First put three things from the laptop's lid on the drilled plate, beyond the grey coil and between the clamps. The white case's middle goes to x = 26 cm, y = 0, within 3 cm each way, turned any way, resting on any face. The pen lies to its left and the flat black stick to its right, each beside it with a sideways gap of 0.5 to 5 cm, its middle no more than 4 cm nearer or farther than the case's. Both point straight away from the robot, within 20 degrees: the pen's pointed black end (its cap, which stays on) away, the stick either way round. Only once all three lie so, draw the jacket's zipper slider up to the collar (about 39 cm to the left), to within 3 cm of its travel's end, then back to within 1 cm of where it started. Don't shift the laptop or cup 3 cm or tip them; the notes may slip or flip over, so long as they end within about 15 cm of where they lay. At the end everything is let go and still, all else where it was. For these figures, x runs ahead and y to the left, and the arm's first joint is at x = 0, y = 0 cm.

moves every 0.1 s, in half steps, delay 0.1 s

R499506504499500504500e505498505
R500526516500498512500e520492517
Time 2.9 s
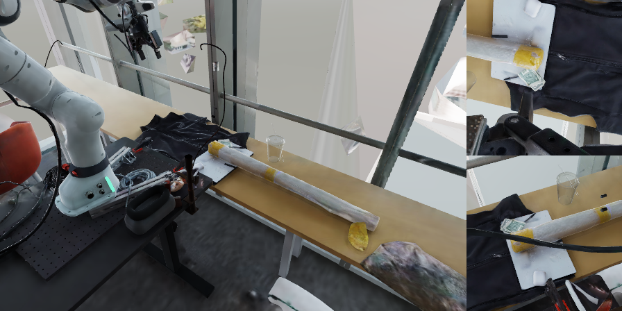C537 R412597537523597499415521548088e349526428

R498556532503498525500e543484536
R499592552505496539500e570476562
R502628569507496551500e596472592
R511660578506500559500e614474621
R519690577505508561500e628484649
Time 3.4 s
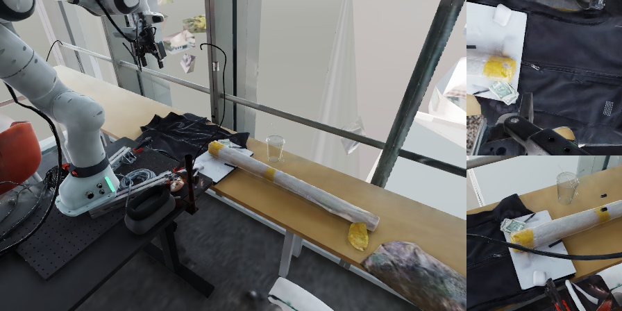C537 R411613543501600501412500548088e358524438

R532716571502516559500e631500674
R549738555501522553500e628522692
R566754532496528540500e617544704
R589762502492534527500e604568707
R573686500492524513500e569558653
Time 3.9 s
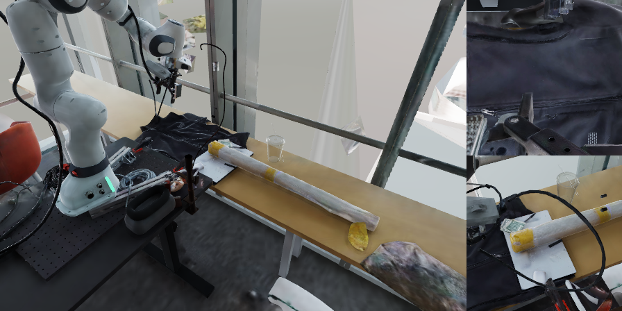C537 R418657548468595504426473561088e378526465

R588682476490524503500e554572649
R602678452487526492500e540584645
R623686418484530484500e532598646
R639684386479526475500e526610645
R643662375476520470500e517614636
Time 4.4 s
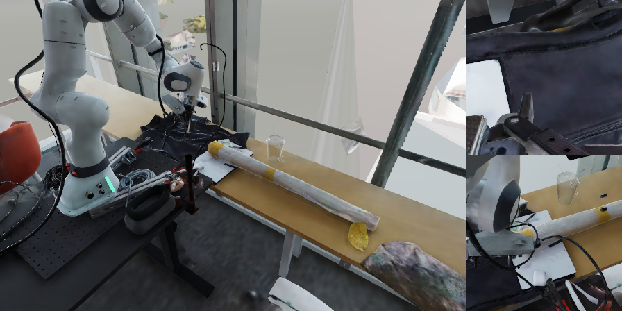C537 R434691534470595500439481576088e387539491

R634626384476514468500e506608616
R614588409480510471500e497590591
R584552445487504478500e493566562
R555526480494500485500e493540537
R534508501499498490500
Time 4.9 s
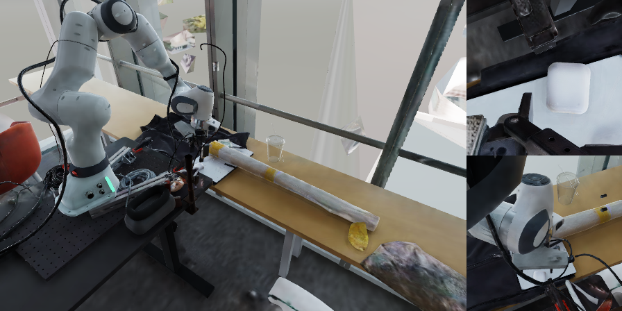C537 R451709515483598489443499582088e390553506

R523500509501498492500
R519496509503500494500
R517496506
R515498506
R514498504
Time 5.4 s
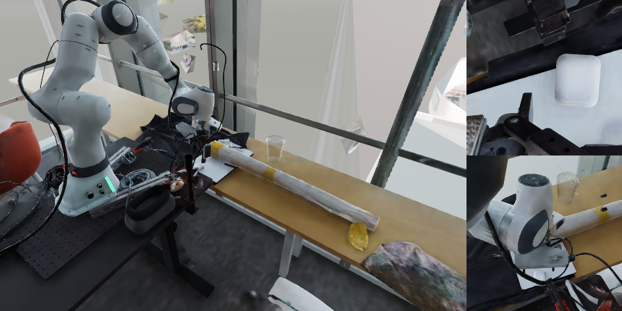C537 R453709516485598489443500582088e389555508

R508500503
R504502501
hold
hold
hold
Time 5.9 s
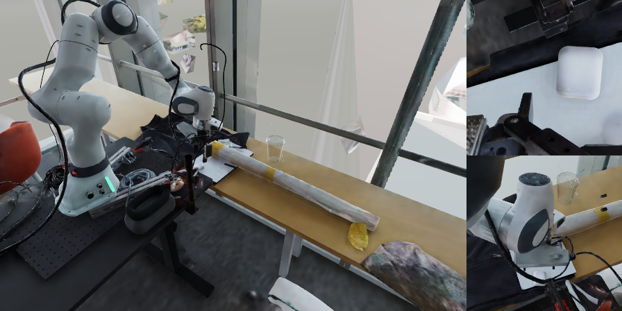C537 R454709516486598490443500582088e389555508

hold
hold
hold
R496518499500502500485
R492538499500504500485
R488558496500504500481
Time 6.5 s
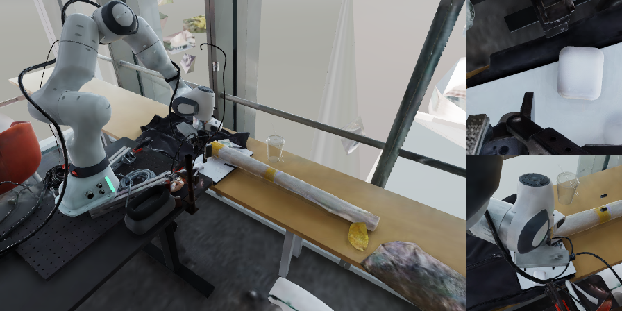C537 R454710516486599490444500583075e389556509

R486572496500504500491
R490568497500502502493
R494556497
R500536502
R501520506
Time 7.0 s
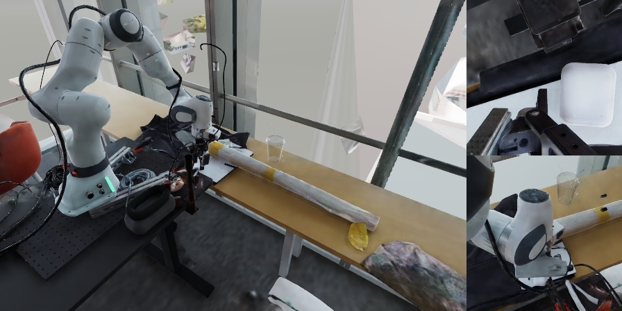C537 R452720514486598489445502583066e391562513

R501508508504502501490
R499504508504502501490
R497504508504502503460
R497504506504502503460
R497500504502500502460
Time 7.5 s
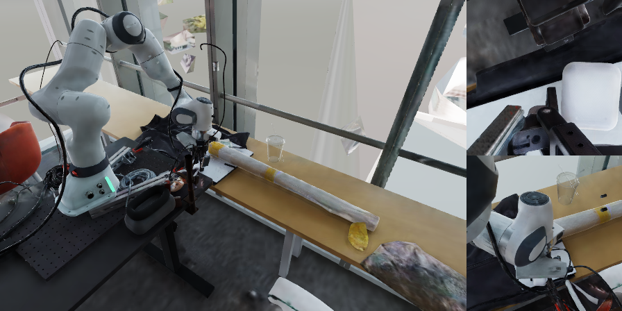C537 R452721515486598490445501584044e392564513

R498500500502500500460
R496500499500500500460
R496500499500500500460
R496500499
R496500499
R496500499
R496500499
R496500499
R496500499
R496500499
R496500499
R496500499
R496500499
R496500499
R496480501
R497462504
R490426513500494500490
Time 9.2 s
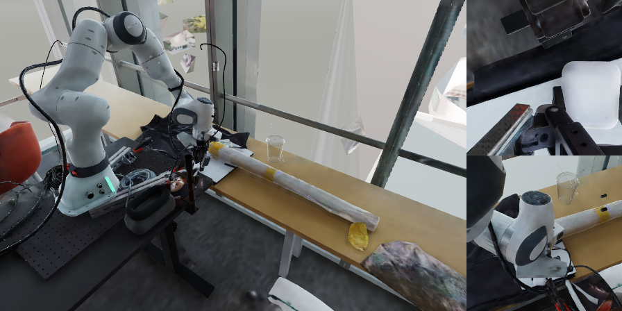C537 R453721515486599491445500584043e392562512

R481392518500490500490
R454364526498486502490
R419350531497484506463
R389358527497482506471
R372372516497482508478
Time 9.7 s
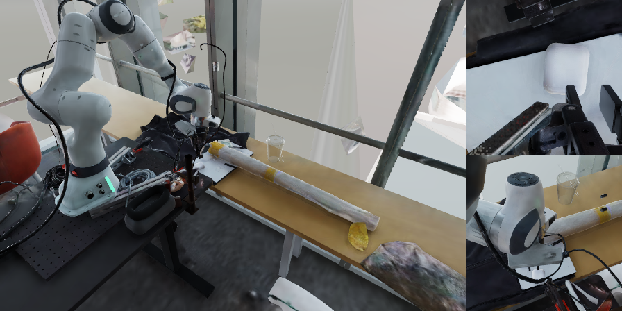C537 R450703523490599490436502577016e385552507

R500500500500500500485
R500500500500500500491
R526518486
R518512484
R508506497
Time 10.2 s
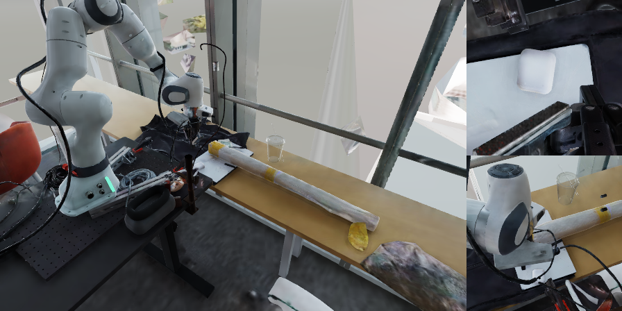C537 R446698524491599490434501575001e379545502

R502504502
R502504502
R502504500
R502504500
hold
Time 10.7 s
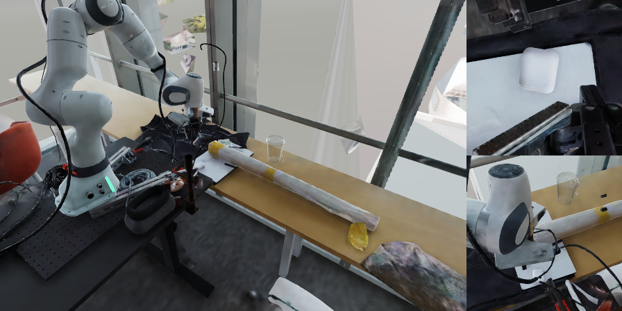C537 R447698524491599490433501575001e380546503

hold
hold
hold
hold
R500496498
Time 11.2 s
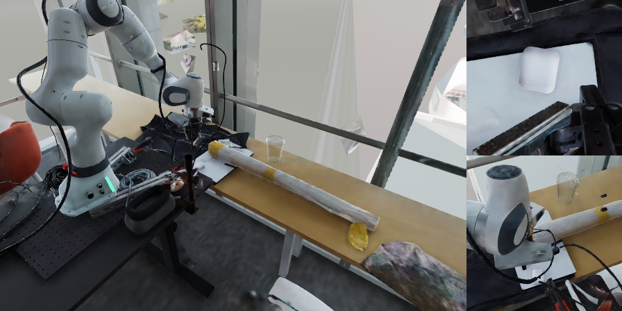C537 R446699525491599489433502574001e379547504

R500496498
hold
R496498499
R496498499
R496498499
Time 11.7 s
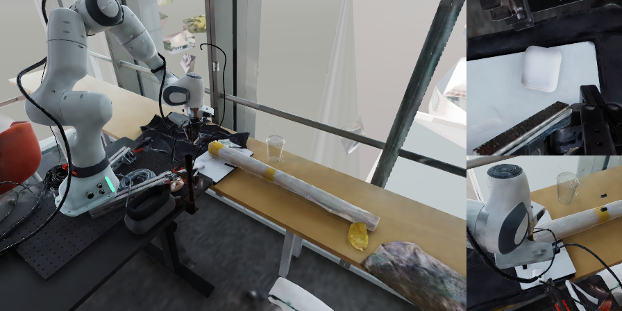C537 R447699524491599489433502574001e379547504

hold
hold
hold
R507512491500504502540
R517526482500510502540
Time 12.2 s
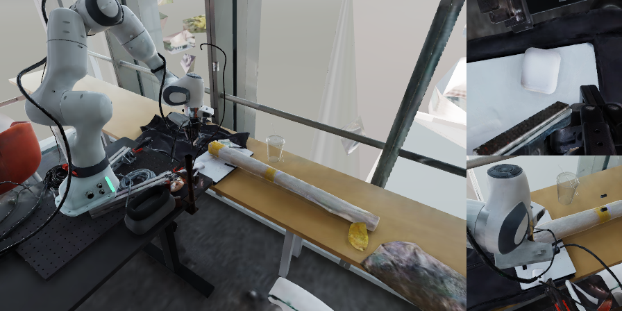C537 R447699524491599489434502575004e380548504

R529550466499516504540
R541572455499520508540
R538586459499516508540
R531594466499510506535
R517594478499504504526
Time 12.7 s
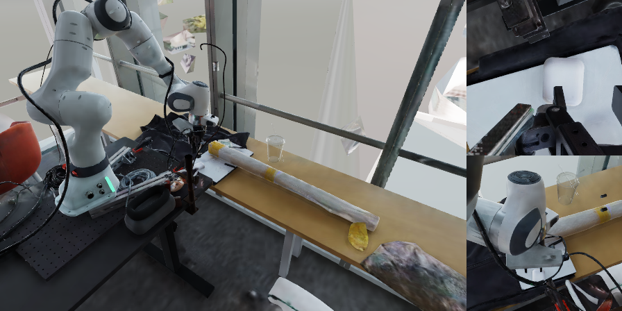C537 R451707517486599490444501583052e385553508

R505590491500498502516
R502574498500496500506
R504558501501494496500
R510538501503494496494
R512524502503494496494
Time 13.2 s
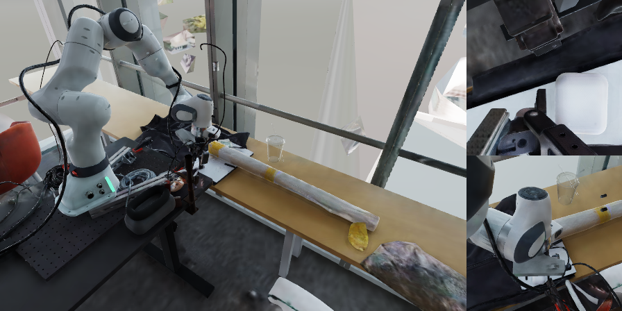C537 R450719515484598489445501584066e390561512

R512516502505496497490
R512512502505496497494
R510512499505496497460
R510512499503496496460
R506510499503496496460
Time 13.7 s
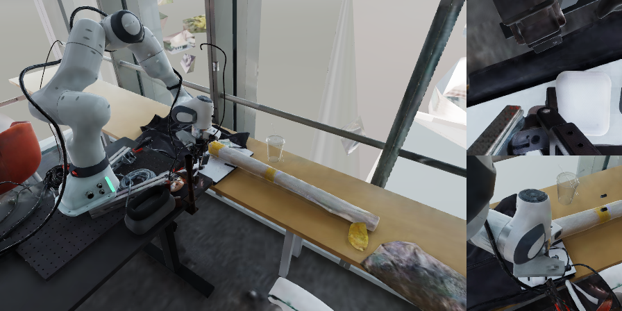C537 R451720516485598490445500583043e391563513

R504506499502496498460
R502506498500498498460
R502506498500498498460
R500506498
R500506498
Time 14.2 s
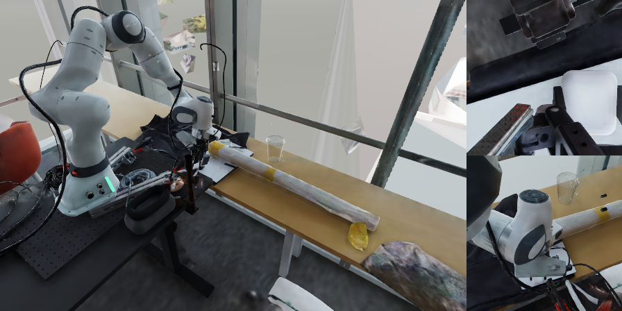C537 R452720516485598490444500583043e392563512

R500506498
R500506498
R500506498
R500506498
R500506498
R500506498
R500506498
R500506498
R500506498
R500506498500500498514
R500506498500500498508
R500510498500500498508
R501512496
R501510496
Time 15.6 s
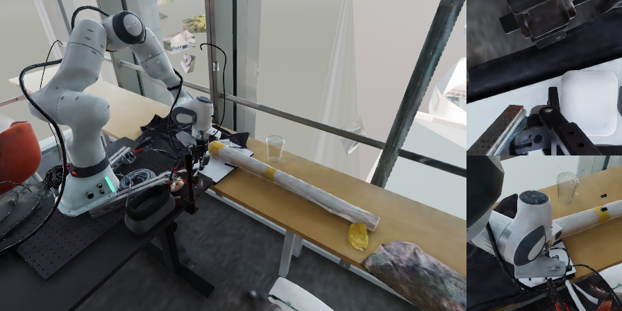C537 R452721516486599490444500583050e393563512

R502506498
hold
hold
R502504500500500500460
R502504500500500500460
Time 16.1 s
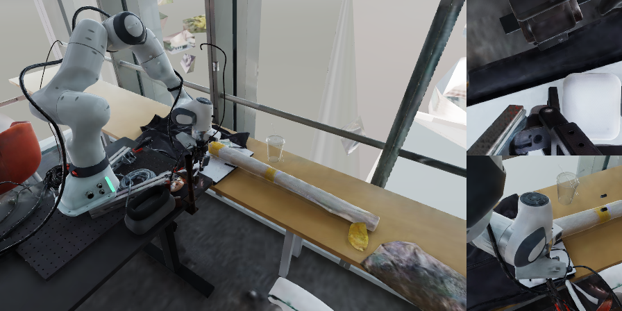C537 R452722516486599491444500583048e393564512

R500504498498500500460
R499504496498500500460
R499504496498500500460
R499504496498500500460
R499504496
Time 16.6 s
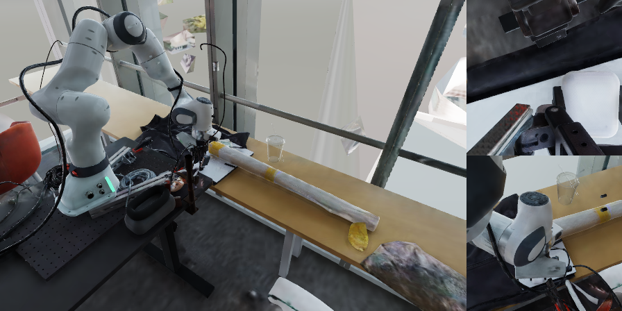C537 R452721516486599491444500583043e391562512

R499504496
R499504496
R499504496
R499504496
R499504496
R499504496
R499504496
R499504496
R499504496
R499504496
R501484496
R500464498
R493426507498494500490
R484390516498490500490
R449358531500486502490
R415336543503484506490
R382340536505484509490
R362352521505484511490
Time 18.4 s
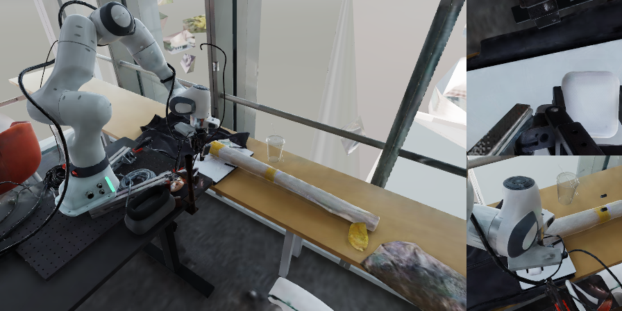C537 R450705522492599486434505575043e382553508

R345386480504482513490
R336414447504482513490
R334444414504482513490
R337462396505482511490
R347478398507484511490
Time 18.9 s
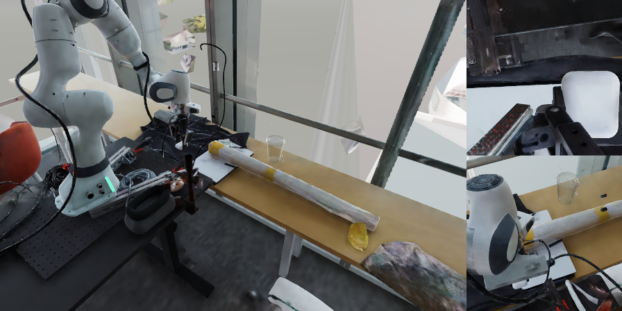C537 R429692516493598483424506565043e371537493

R356486407509486511490
R377500426510492512490
R398510439510498512490
R420516454509500511490
R438518467507500509490
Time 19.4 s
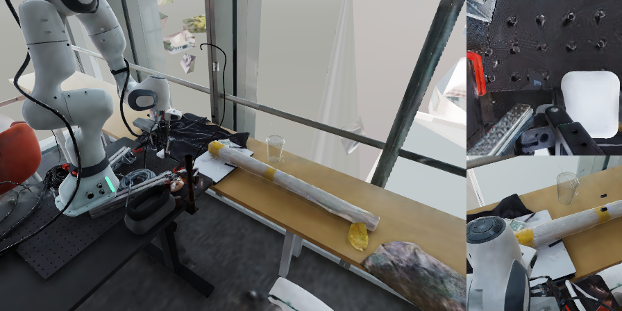C537 R413694501493598483420505560043e370530482

R455516477507500509490
R466514483505500507490
R476512484503500506490
R482512485
R484508488
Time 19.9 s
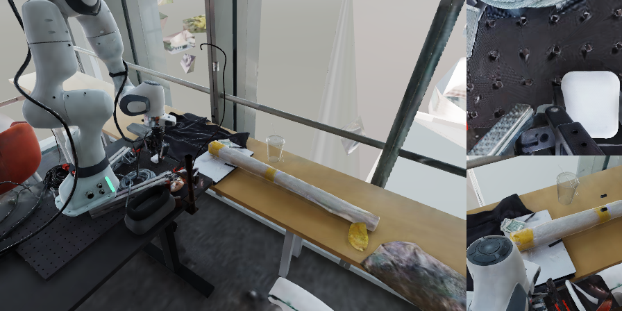C537 R408697499491598485421502561043e370531484

R487504492
R488500496
R490498499
R488498498
R488498498
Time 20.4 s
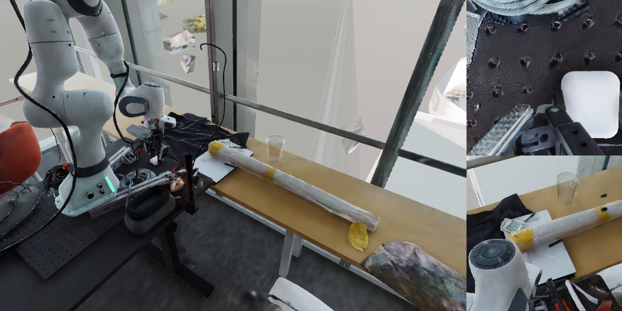C537 R408698498491598485420502561043e371532485

R488498498
R488498498
R488498498
R488498498
R488498498
R488498498
R488498498
R488498498
R488498498
R488498498502500502517
R488496498502500502517
R488496498502500502517
R488496498502500502510
R492492501
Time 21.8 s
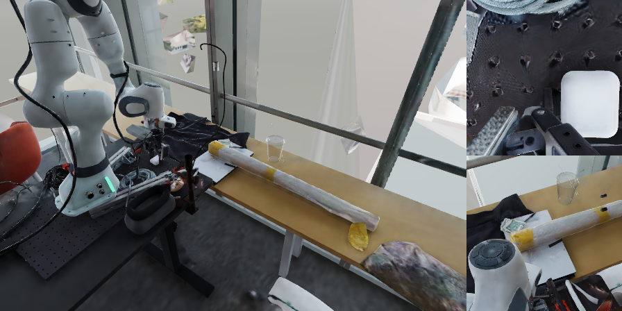C537 R408698498491598485420502560060e371532485

R493486505
R499478510
R504468517
R503462525503502505500
R498458528503504508500
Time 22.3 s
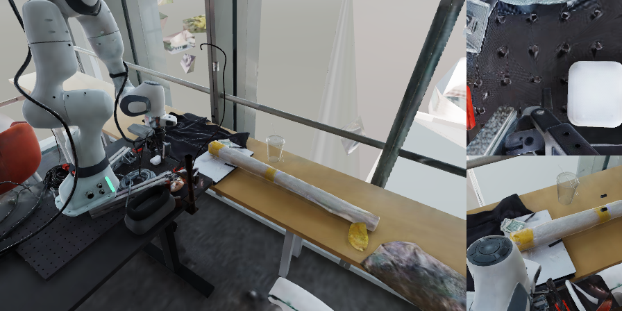C537 R411696499494599484419505559060e371531483

R511456540505504509500
R529454553507502509500
R554464562509502507500
R573474567509502505500
R595484568510498503505
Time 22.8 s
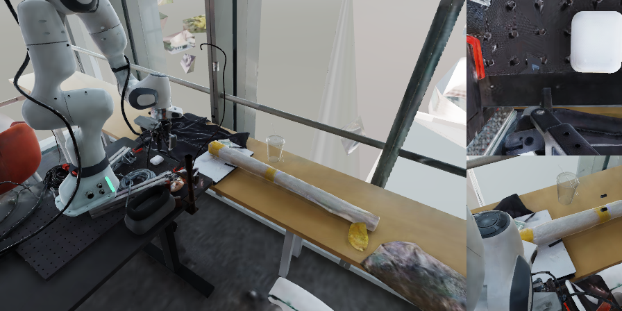C537 R419690509494599490420501560060e373529479

R614492569508496501505
R623506558506496499507e518548585
R626518550504494499500
R623532529504494499500
R621542515504494499500
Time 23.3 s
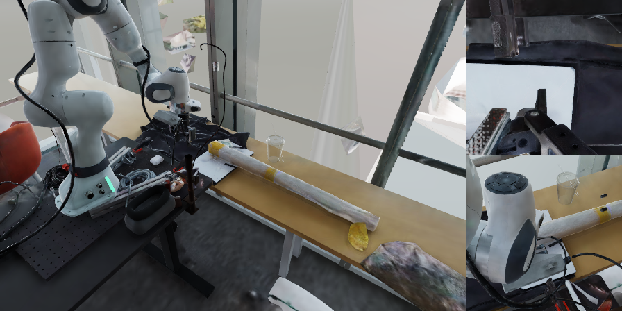C537 R441689519497600498419499559067e378535488

R619550501504494499500
R618554490506494499500
R621556487508494499506
R627558488510494499506
R635562487510494497507
